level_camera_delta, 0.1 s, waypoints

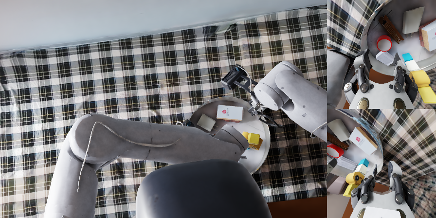R 276 1175 222, 1 100 0, 69 0 72, 31. L 136 1204 79, -3 100 1, 68 1 73, 64. Camera 1277, 0 98 18, 100 0 0

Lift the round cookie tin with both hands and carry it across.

R500499500501500501499 L470473463510502509499
